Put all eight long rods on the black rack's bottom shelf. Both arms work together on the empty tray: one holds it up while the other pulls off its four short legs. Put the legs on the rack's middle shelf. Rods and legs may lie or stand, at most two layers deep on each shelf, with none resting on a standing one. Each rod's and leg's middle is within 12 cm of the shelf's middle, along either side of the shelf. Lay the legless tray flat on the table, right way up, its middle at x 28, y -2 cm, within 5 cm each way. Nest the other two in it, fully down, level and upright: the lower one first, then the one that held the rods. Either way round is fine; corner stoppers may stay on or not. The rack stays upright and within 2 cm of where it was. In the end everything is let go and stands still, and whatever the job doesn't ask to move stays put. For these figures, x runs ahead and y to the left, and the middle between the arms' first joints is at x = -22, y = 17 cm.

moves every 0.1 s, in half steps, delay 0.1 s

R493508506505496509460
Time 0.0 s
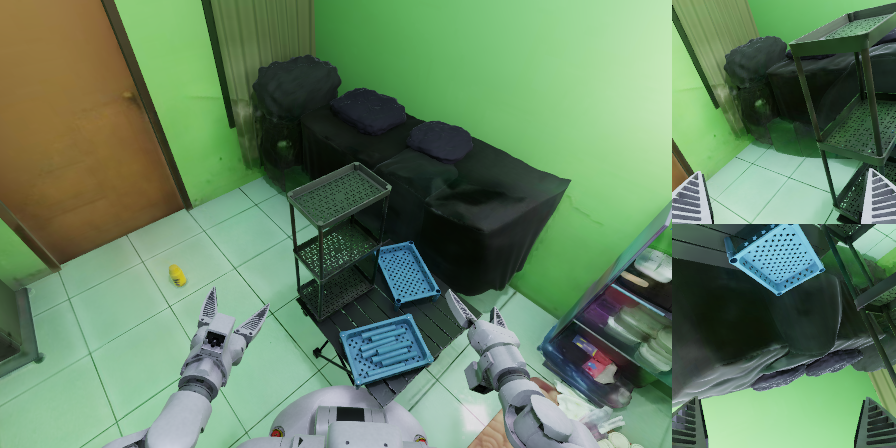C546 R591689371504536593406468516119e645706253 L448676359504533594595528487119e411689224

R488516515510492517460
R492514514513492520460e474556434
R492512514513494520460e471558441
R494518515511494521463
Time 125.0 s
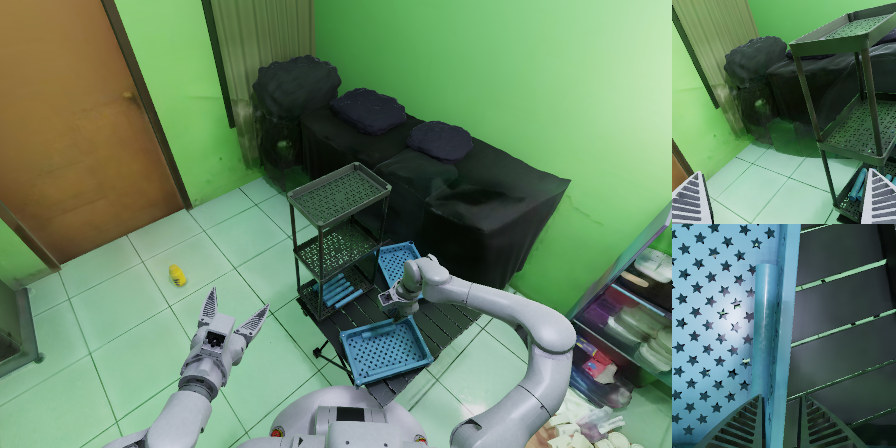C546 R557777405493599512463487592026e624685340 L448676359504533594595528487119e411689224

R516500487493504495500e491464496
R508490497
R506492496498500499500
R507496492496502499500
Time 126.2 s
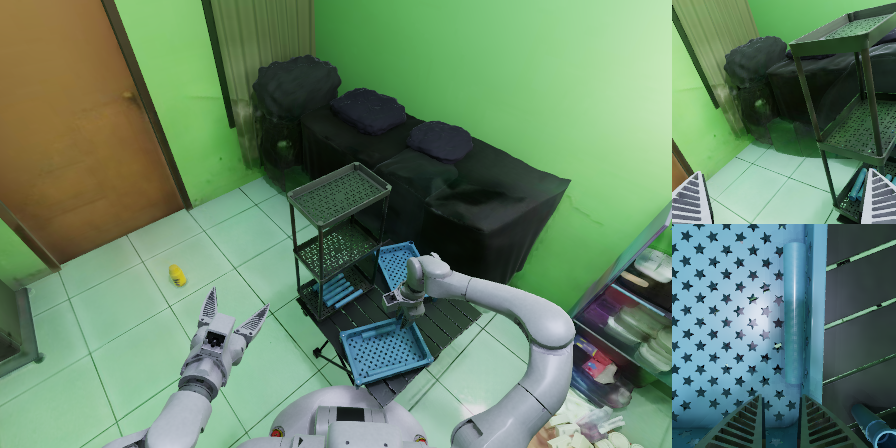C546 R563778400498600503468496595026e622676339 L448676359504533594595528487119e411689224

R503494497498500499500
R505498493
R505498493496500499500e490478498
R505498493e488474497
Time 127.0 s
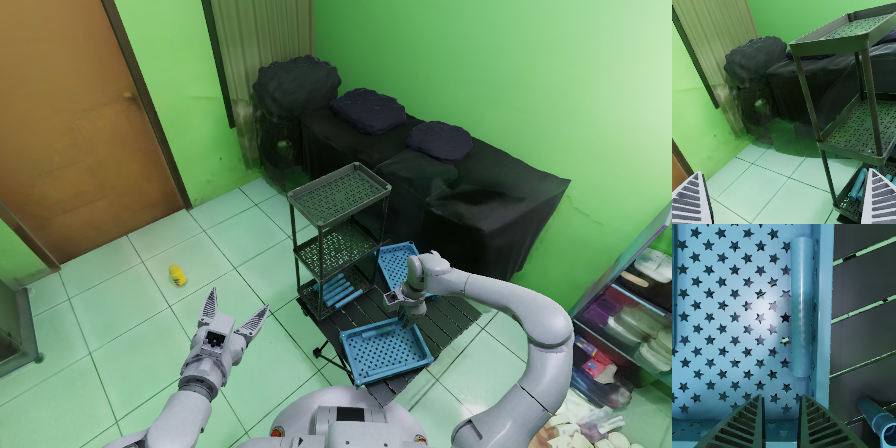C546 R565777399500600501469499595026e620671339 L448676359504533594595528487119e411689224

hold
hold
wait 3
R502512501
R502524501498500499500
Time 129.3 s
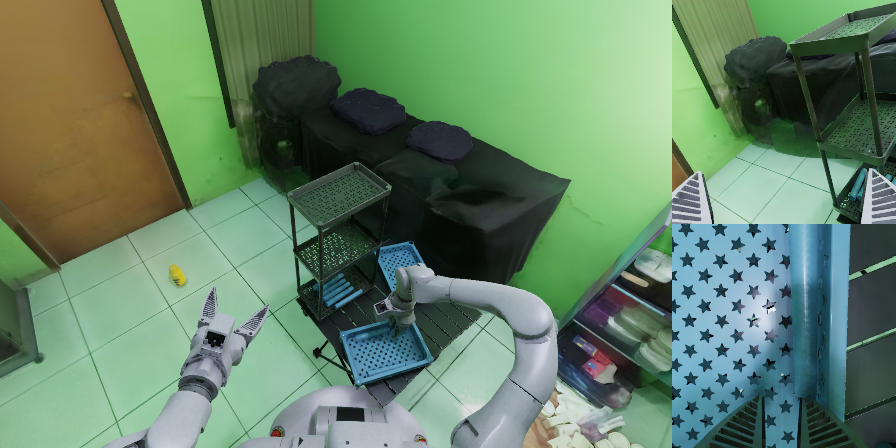C546 R558789397500600501469499595026e615675344 L448676359504533594595528487119e411689224

R471502491
R475502492
R476504490
R470502488
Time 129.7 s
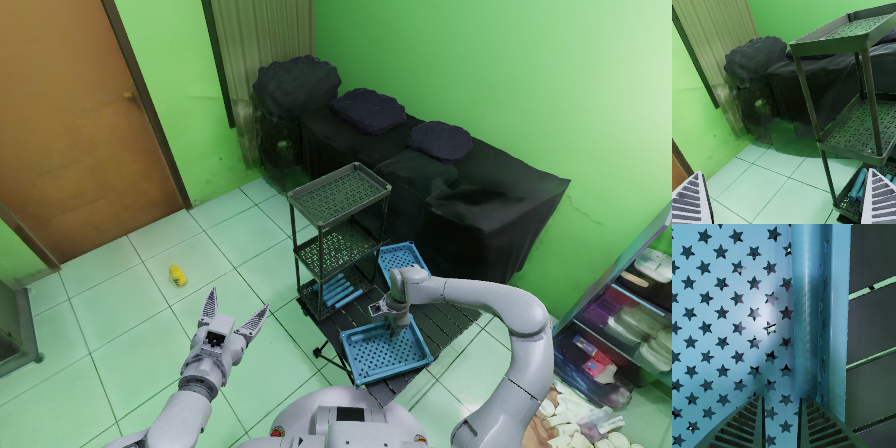C546 R554789395500600501469499595026e613674346 L448676359504533594595528487119e411689224

R477502489
R488504487e503512503
R494502483e509512499
R499504476
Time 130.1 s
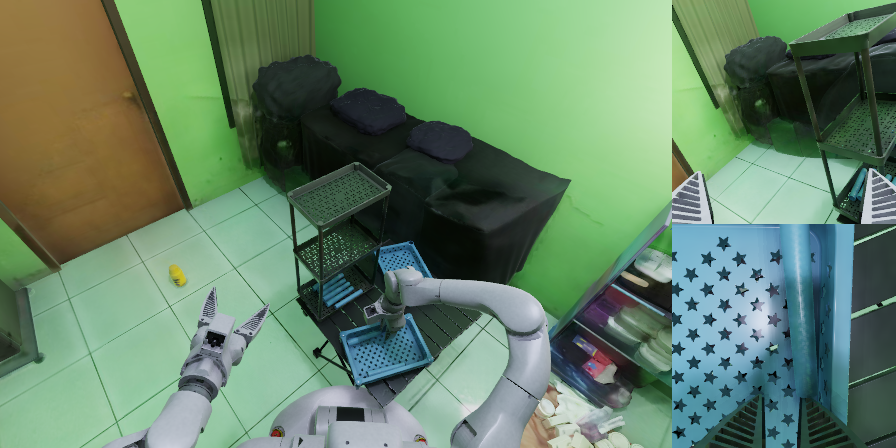C546 R551790393501600501469500595026e612675346 L448676359504533594595528487119e411689224

R497502475
R495498474
R494496476
R494496476
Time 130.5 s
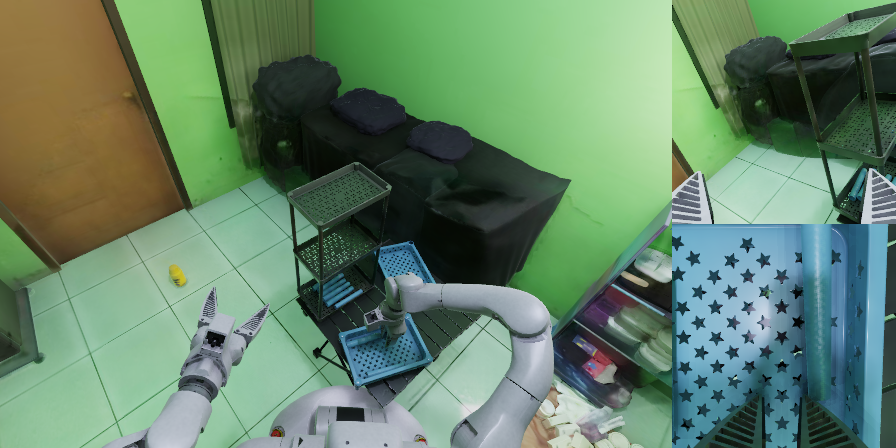C546 R551790387501600500469500595026e613675345 L448676359504533594595528487119e411689224

R496496477
R498484488
R500472500
R500466504e512498492
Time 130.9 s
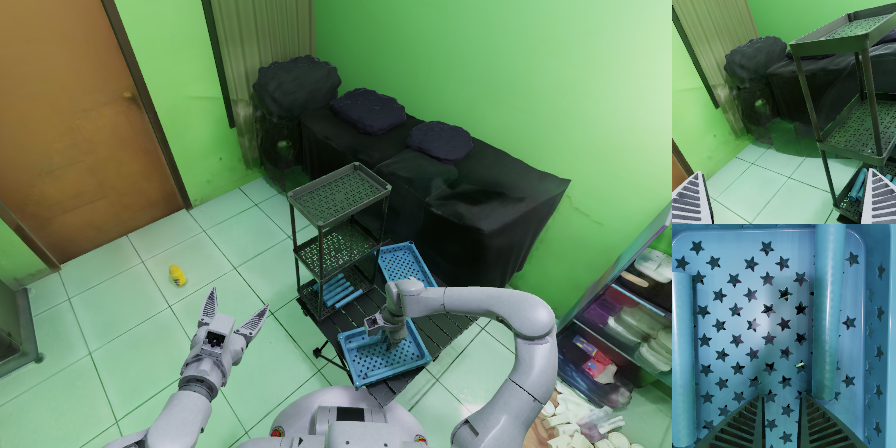C546 R551789384501600500469500595026e615674344 L448676359504533594595528487119e411689224

R497466503e509500493
R494474509499504502500
R492478516500508500500
R491484518502508501500
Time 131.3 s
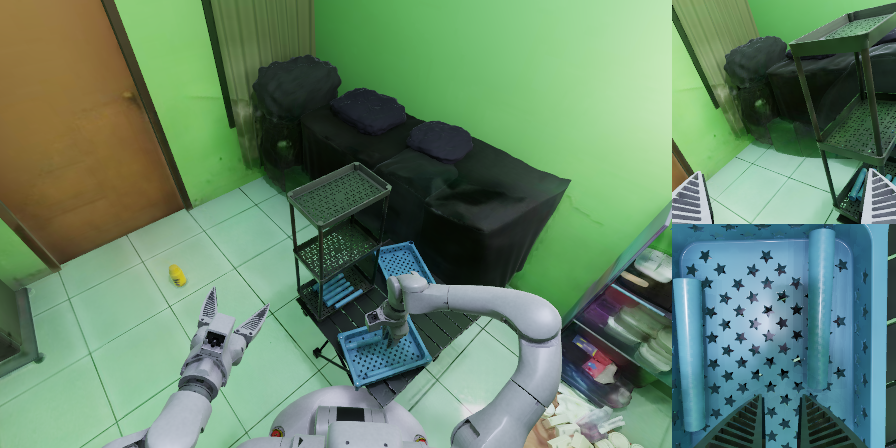C546 R551783386500600500472500596026e615673344 L448676359504533594595528487119e411689224

R491492512502506501500
R492496510499506502500
R492498510
R491498507500504500500
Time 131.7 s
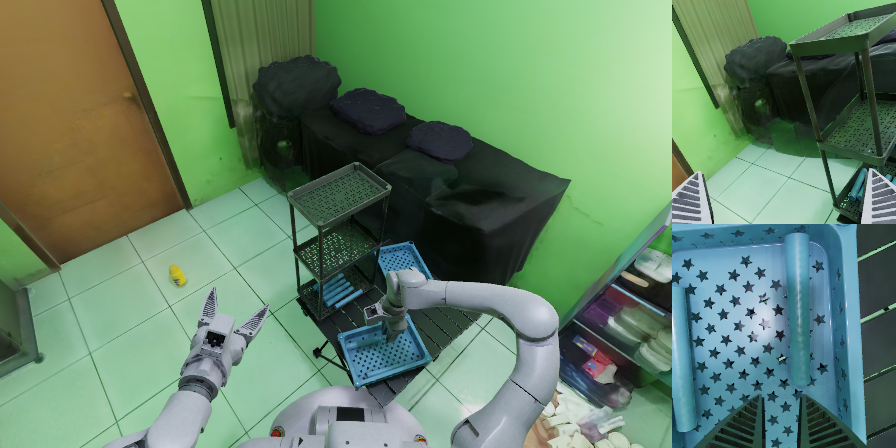C546 R550782388500600501476499597026e614673344 L448676359504533594595528487119e411689224

R490498505
R493500506500504500500
R493500506
R493500508499504502500
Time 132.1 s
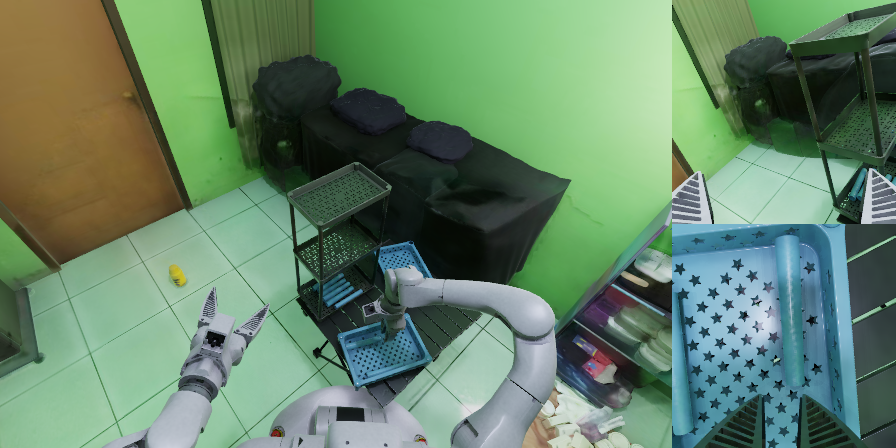C546 R549781389501600501478499598026e612673345 L448676359504533594595528487119e411689224

R491500507
R493500506500504500500
R491500505
R493500508499502502500
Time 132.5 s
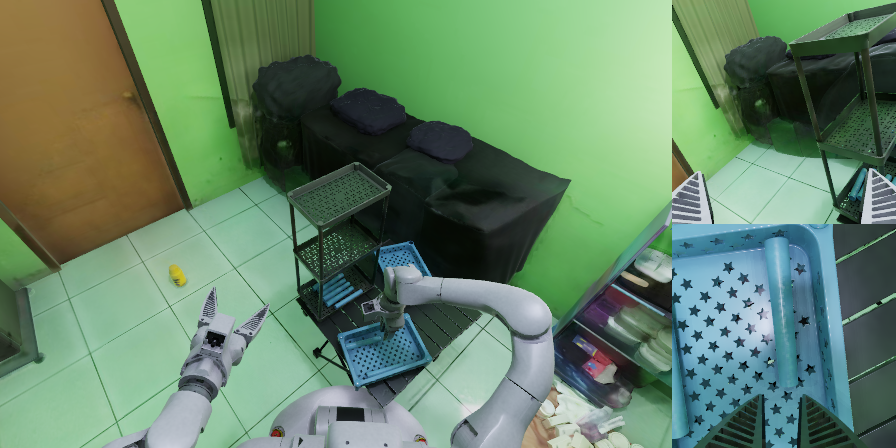C546 R548781390501600501480499598026e611673346 L448676359504533594595528487119e411689224

R491500505499504502500
R492500503
R495500502
R496500500
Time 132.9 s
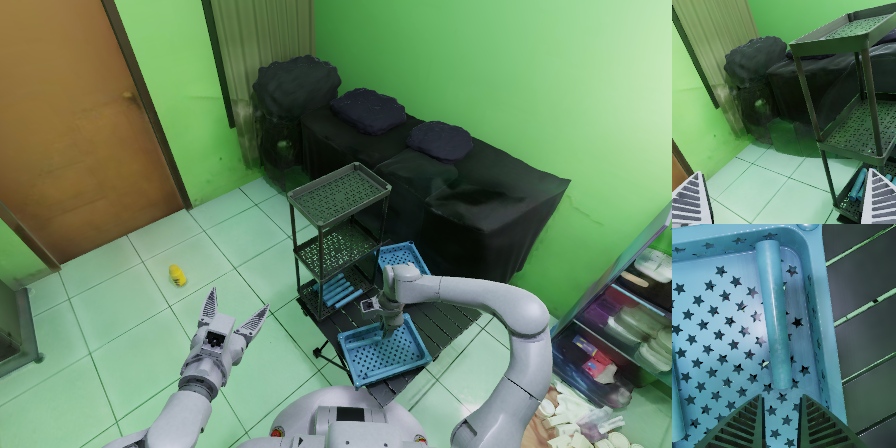C546 R548781391500600501482499598026e610674347 L448676359504533594595528487119e411689224

R496500500
R496500500
R496500500
R496500500
R496500500
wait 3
R486500497500492500500
R477500493500486500500
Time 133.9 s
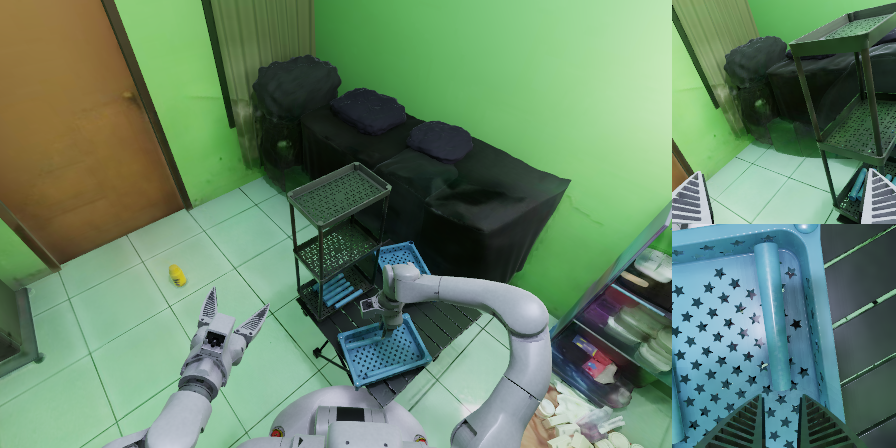C546 R547781391500600500481500598026e610674347 L448676359504533594595528487119e411689224

R471500491500482500500
R477510493500484500500
R481520493500488500500
R489528496500494500500
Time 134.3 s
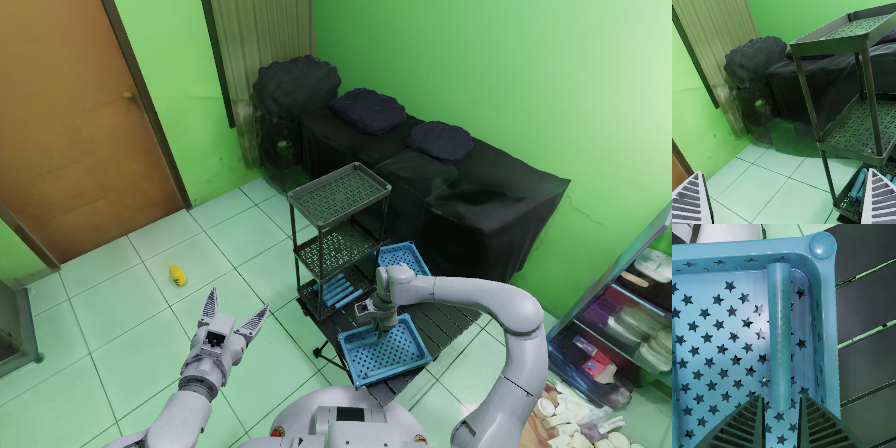C546 R542782390500600500472500596026e608674349 L448676359504533594595528487119e411689224

R494530498
R498532499
R503532499e505528509
R504528500e506526507
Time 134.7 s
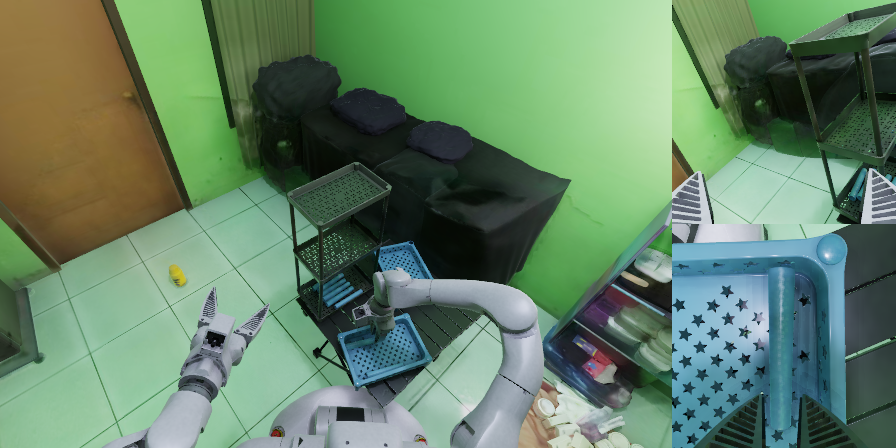C546 R541788390500600501470499595026e607677350 L448676359504533594595528487119e411689224

R503522497
R503512499
R502504501
R503502503500500500482
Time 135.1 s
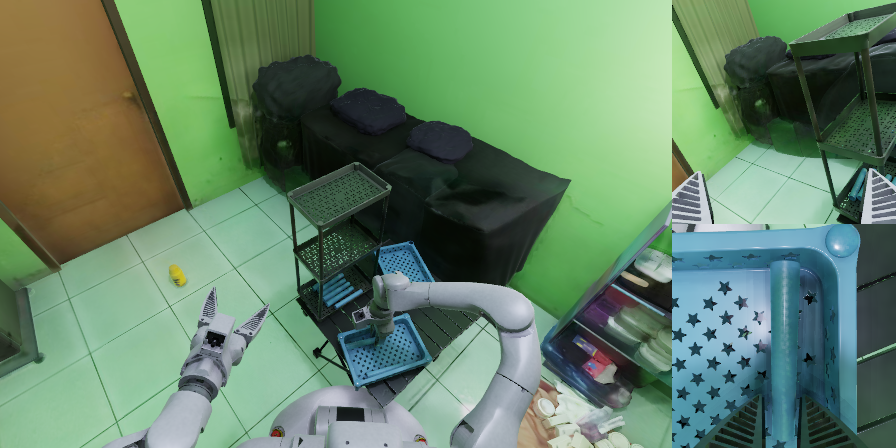C546 R541791389500600500470500595026e607680351 L448676359504533594595528487119e411689224

R503500503500500500482
R501500503500500500493
R500502500502500501493
R500490500502500501493
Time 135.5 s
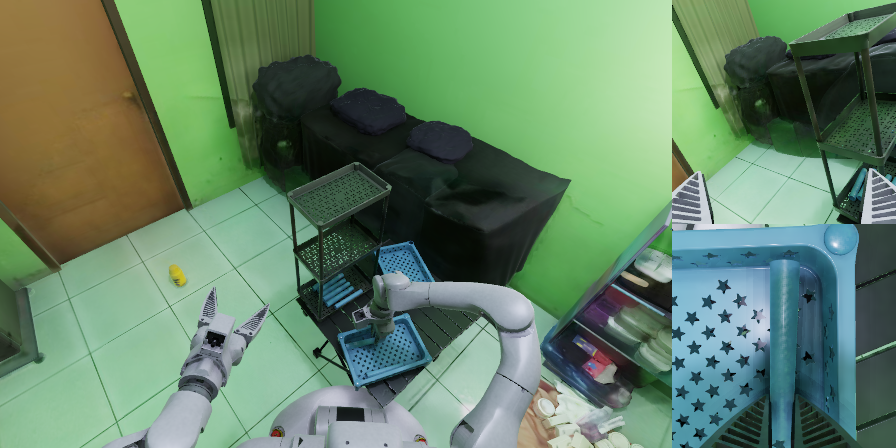C546 R542791390500600500470500596016e607680351 L448676359504533594595528487119e411689224

R502476501
R501470503
R501468503
R499466502
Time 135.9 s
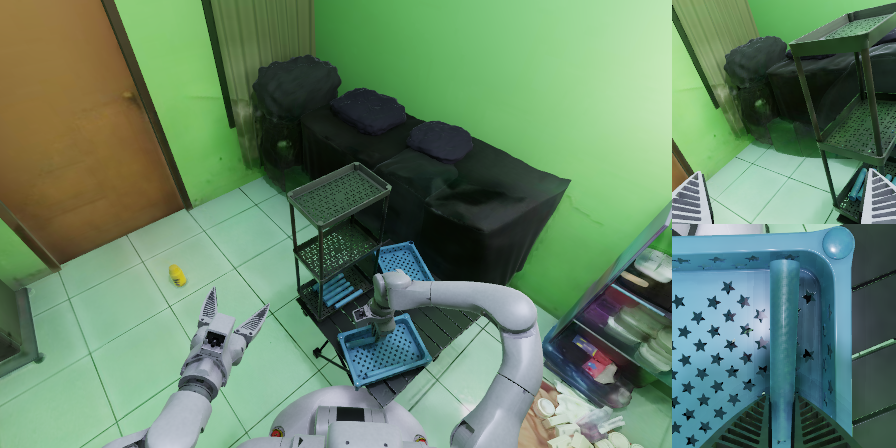C546 R542787389500600500470500596016e608678350 L448676359504533594595528487119e411689224

R499464502
R499466502
R499464504
R497464503
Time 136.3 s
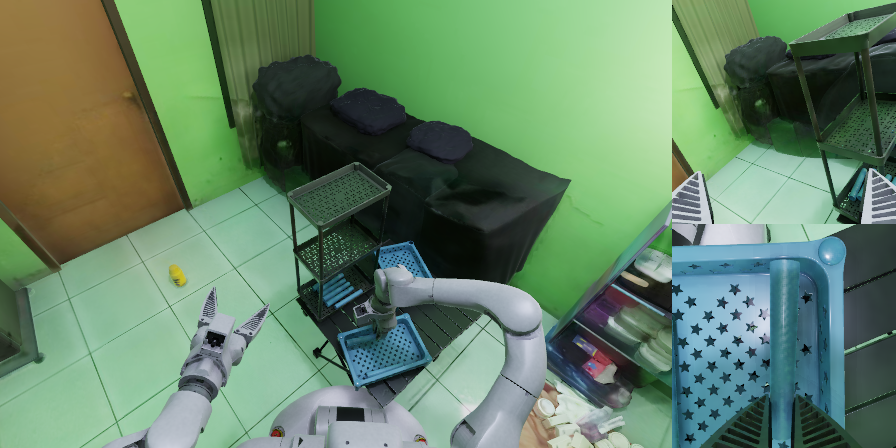C546 R542781389501600500471500596016e608674349 L448676359504533594595528487119e411689224

R497464503
R497474501
R499486504
R499494502
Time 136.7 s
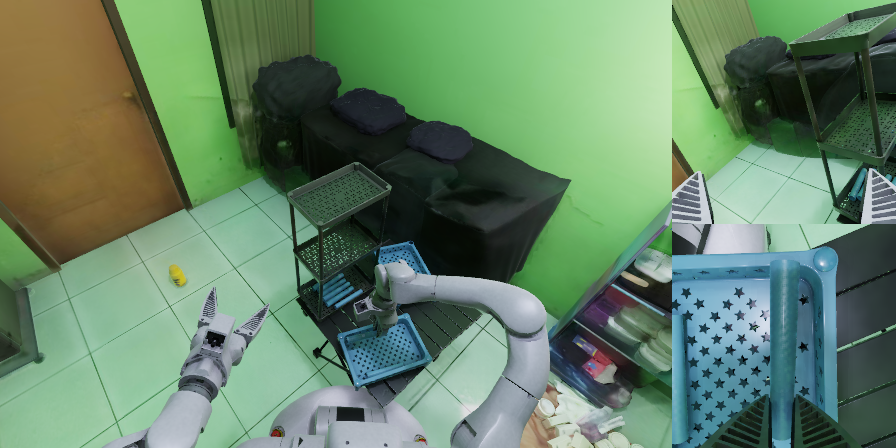C546 R542777389500600500471500596016e608672348 L448676359504533594595528487119e411689224

R497494501
R497496501
R499496502
R499496502
R497496501
R499496502
R499496502
R497496501
R497496501
R499496502
R499496502
R493496512507496505490
R489496523512492507490
R488496530518490509490
R488494532518492509490
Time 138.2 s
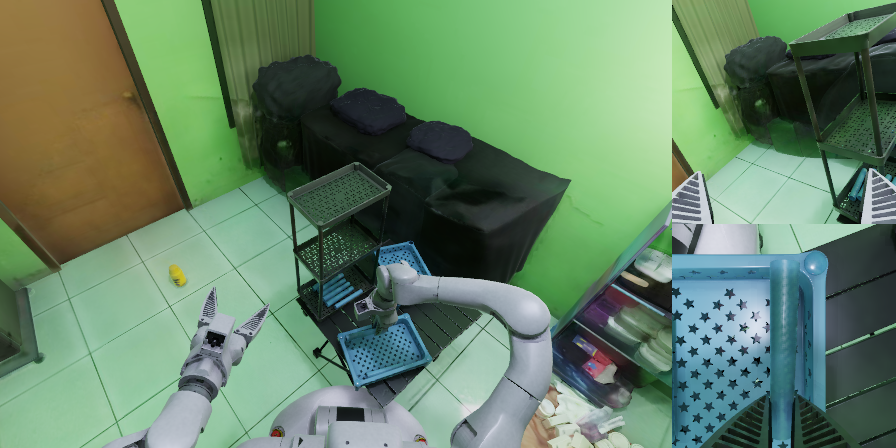C546 R540777393496600507467492594016e611673346 L448676359504533594595528487119e411689224

R488494530518492509490
R486494531518490509490
R486496529518490509490
R489498528516492508490
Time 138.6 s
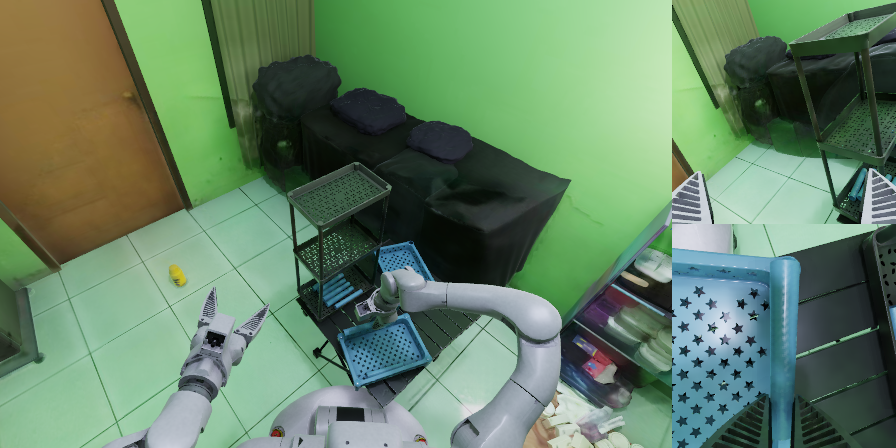C546 R538776398490598517463480591016e615674344 L448676359504533594595528487119e411689224

R492500527516492508490
R492500527516492508490e531526486
R490502524515492510490e531530486
R488502525515492510490
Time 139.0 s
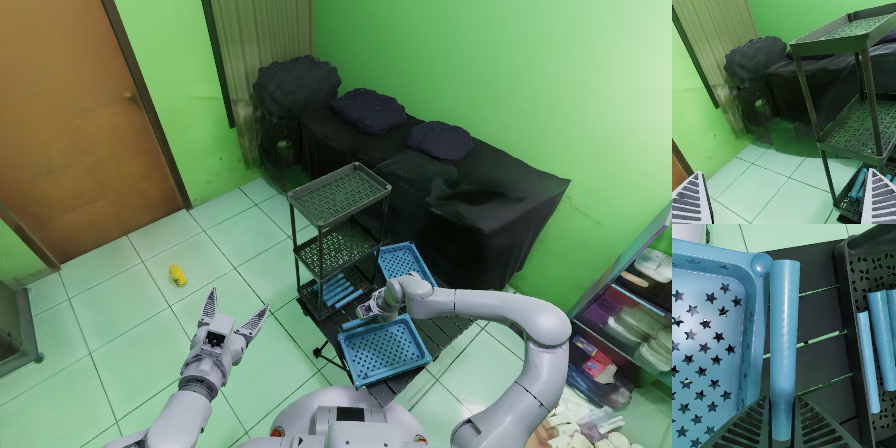C546 R535775405482594530459466585016e620678341 L448676359504533594595528487119e411689224

R489502523516492508490
R489504523514492508490
R489504522513490510490
R489504523515490510490
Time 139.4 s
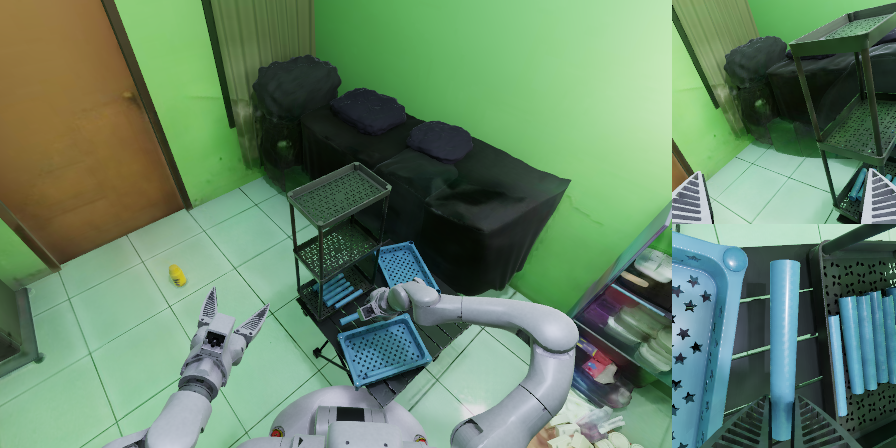C546 R533775411475589539457454578016e625682339 L448676359504533594595528487119e411689224

R487504523515492510490
R487504521516492508490
R489504522514492508490e520536487
R487504521512492507490e517536490
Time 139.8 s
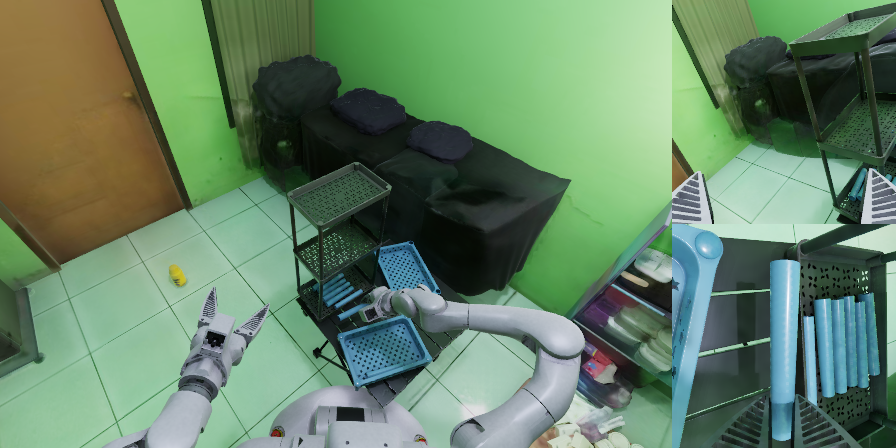C546 R531775416469583547456444570016e629686336 L448676359504533594595528487119e411689224

R487506521512494509490
R485506522512492509490
R488508519510492506490
R489506522509496506490
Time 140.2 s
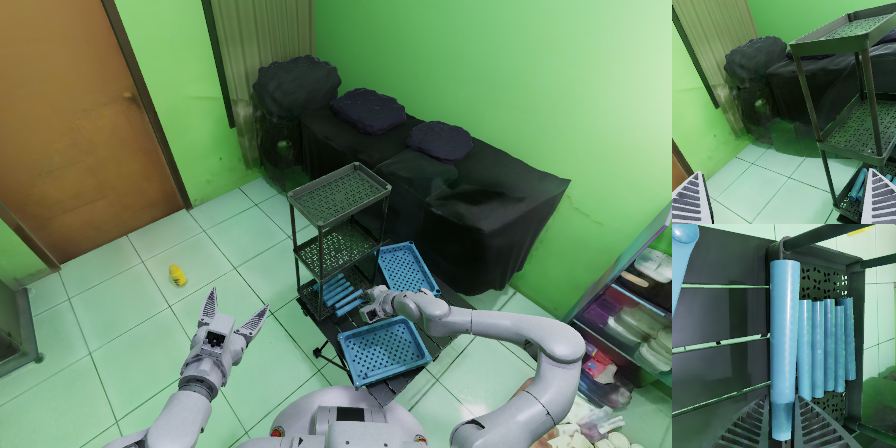C546 R528775422461576553455435561016e631692335 L448676359504533594595528487119e411689224

R489508523507498505490
R488508525507496505490
R487508523507496505490
R489510523
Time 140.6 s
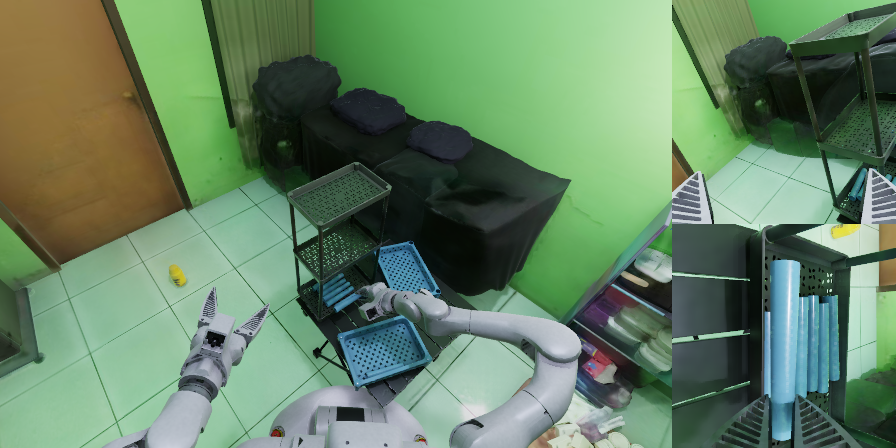C546 R526775428458571556457430557016e631694336 L448676359504533594595528487119e411689224

R487512523
R484506524e490520515
R483506521501498503490e490524513
R487516521
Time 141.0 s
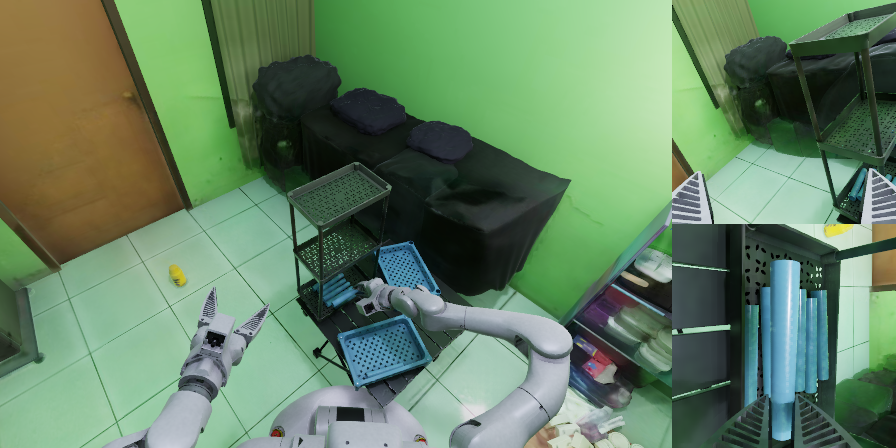C546 R524777433457571556457429556016e628697338 L448676359504533594595528487119e411689224

R486512525
R484506524502498501490
R483506521
R482506523502498501490
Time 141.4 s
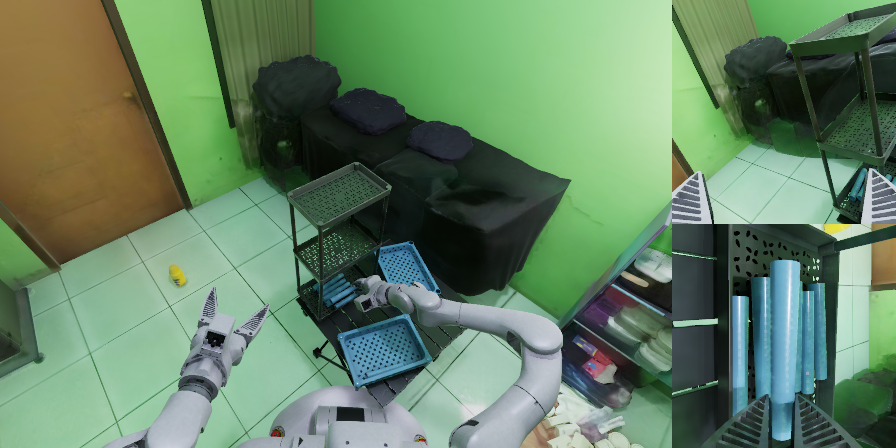C546 R522778438457570557457429556016e626699341 L448676359504533594595528487119e411689224

R482506523
R482506523501498503490e487520512
R482506523e487522512
R487514521501500503490
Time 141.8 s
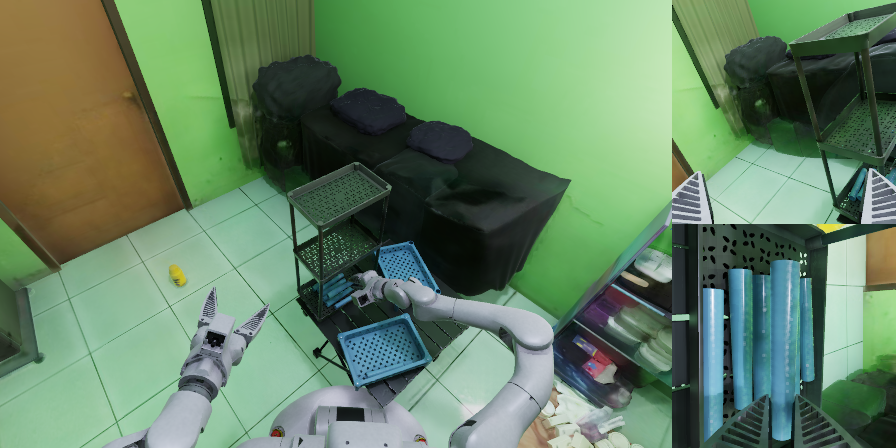C546 R519779444456569557458428555016e623701344 L448676359504533594595528487119e411689224

R485510522
R484506524
R485508522
R485510516
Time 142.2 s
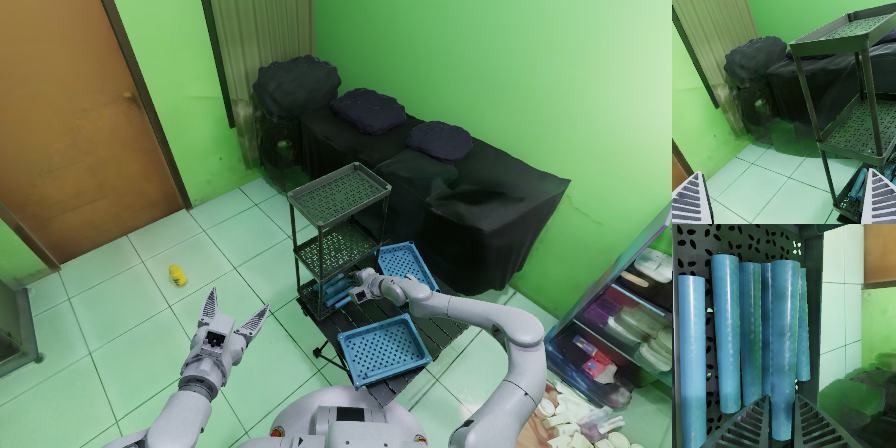C546 R517781448456568558458427554016e620703347 L448676359504533594595528487119e411689224

R487508512
R488508508
R491512507
R490512505
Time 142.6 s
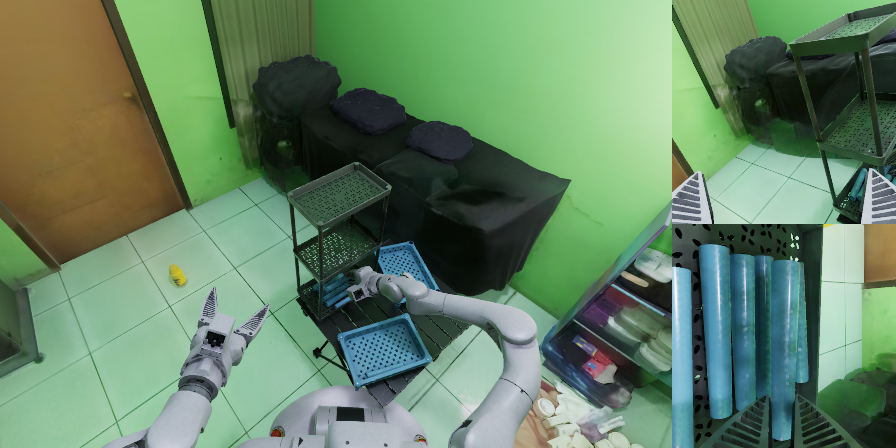C546 R516783451456568558458427554016e618705348 L448676359504533594595528487119e411689224

R490510505
R490508505e495518502
R491508505e497518501
R497514501
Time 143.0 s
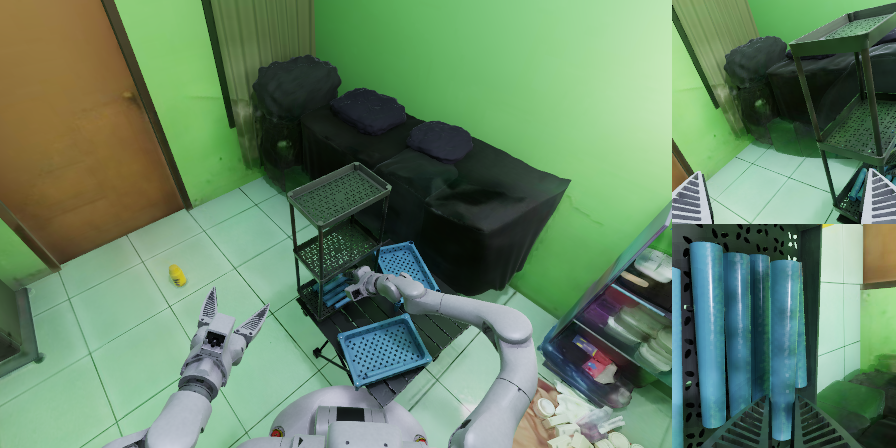C546 R514784452455568558459427554016e616707349 L448676359504533594595528487119e411689224

R498506499500498500514
R496500499502498501513
R498500499502500501511
hold
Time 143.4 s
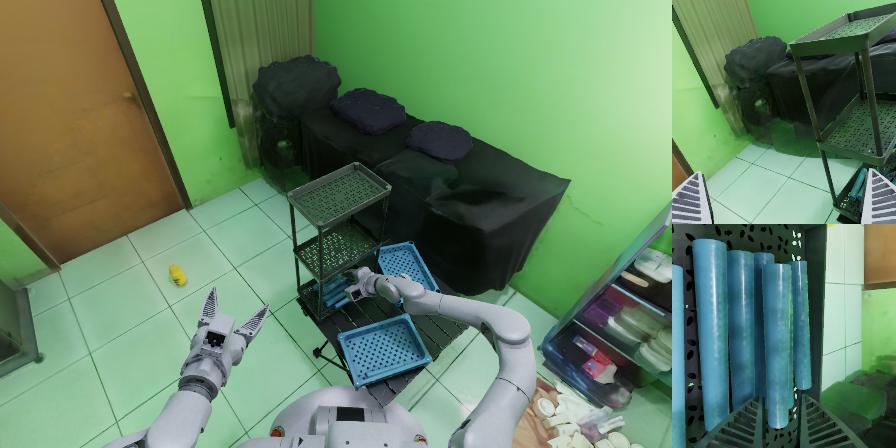C546 R514785452455568558458427554026e616708349 L448676359504533594595528487119e411689224

R503488497
R506476496
R507466498
R506472502
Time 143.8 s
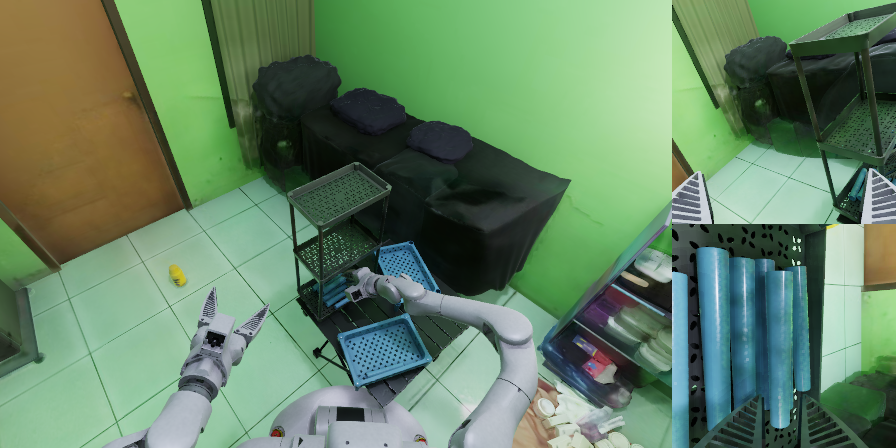C546 R514784451455568558458427554027e617707349 L448676359504533594595528487119e411689224

R503484503
R503492503
R501494503
R501494503
R501494503
R501494503
R501494503
R502494501
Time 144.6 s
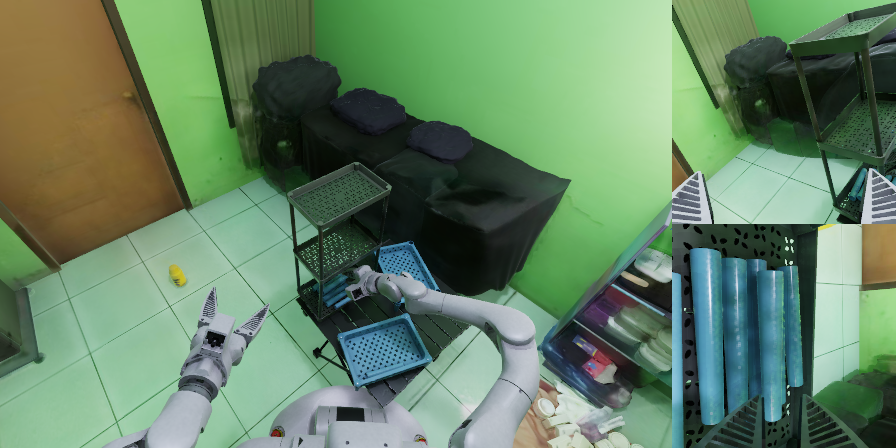C546 R514781451455568558459427554027e617706348 L448676359504533594595528487119e411689224

hold
hold
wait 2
R508498490
R516496482498500499500
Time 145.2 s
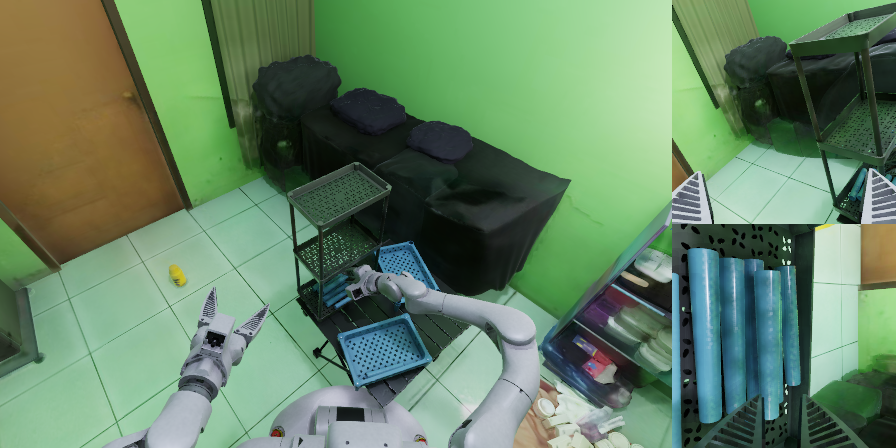C546 R515781451455568558459426554027e618706348 L448676359504533594595528487119e411689224

R521496478
R522498476
R522500476499500497500
R524498477
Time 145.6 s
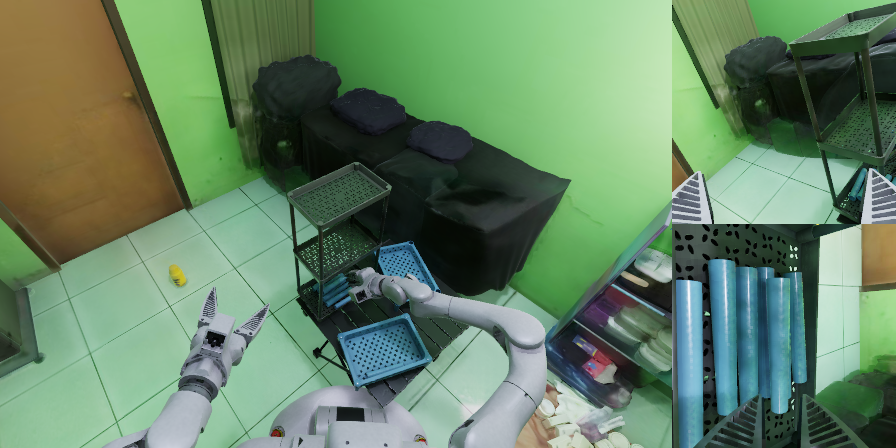C546 R518779446455568557458427554027e622704345 L448676359504533594595528487119e411689224

R523496479499500497500
R521498480
R521498480499500497500
R521498478
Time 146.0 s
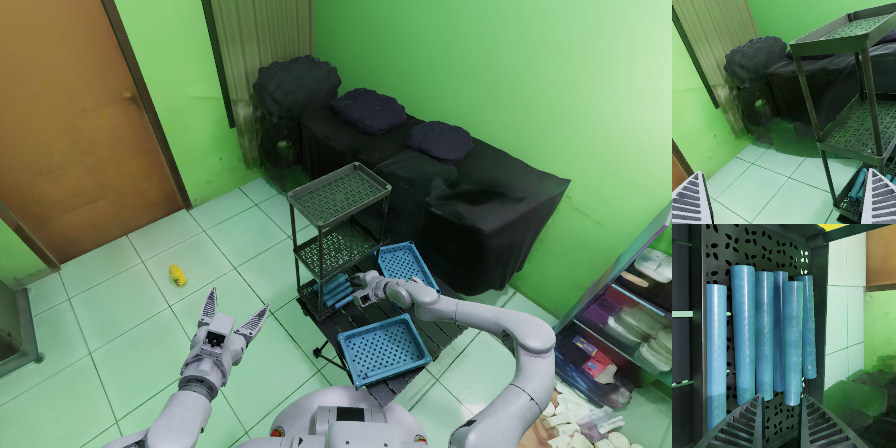C546 R521778441456570557458428555027e625703342 L448676359504533594595528487119e411689224

R521496478497500497500e518508481
R521498478e518510481
R522502476
R523504475496502499500
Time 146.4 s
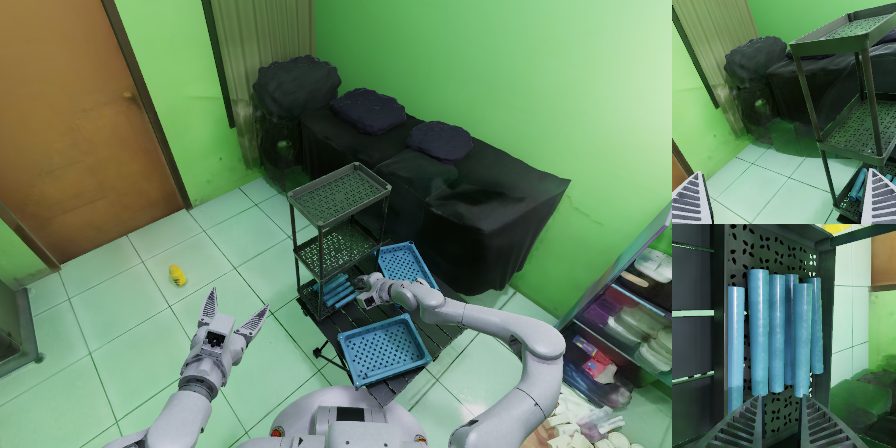C546 R525777437456571556457429556027e629703338 L448676359504533594595528487119e411689224

R522502476
R519500479499500497500
R520502478497500497500
R520498478495502496500
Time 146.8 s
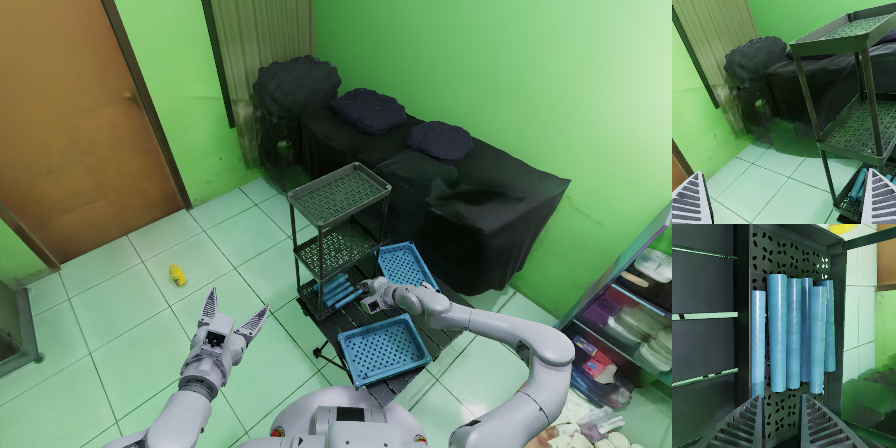C546 R528777432458572554456431558027e632703335 L448676359504533594595528487119e411689224

R520500476493504495500
R518502475493504495500
R518504475493502495500e508506490
R519504473493502497500e508506490
